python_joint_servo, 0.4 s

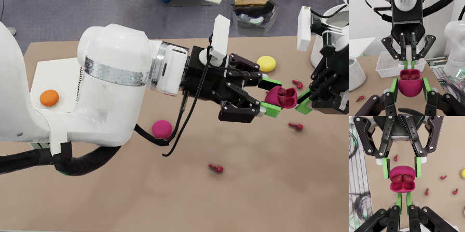R joints 48 -29 -21 -143 16 132 -63, 396 -148 206, 7 46 -89, 99 -14 0, 12. L joints -54 2 19 -127 -96 120 129, 402 -96 213, -13 -96 -26, -99 13 0, 49. Camera -12 18 694, 61 10 -78, 7 -99 -8
right.servo_j([0.838, -0.503, -0.366, -2.496, 0.285, 2.310, -1.097])
right.gripper.move(0.012)
left.servo_j([-0.935, 0.027, 0.332, -2.221, -1.674, 2.098, 2.243])
left.gripper.move(0.049)

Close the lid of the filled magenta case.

right.servo_j([0.827, -0.507, -0.361, -2.512, 0.333, 2.327, -1.143])
right.gripper.move(0.004)
left.servo_j([-0.937, 0.023, 0.330, -2.218, -1.654, 2.115, 2.223])
left.gripper.move(0.009)
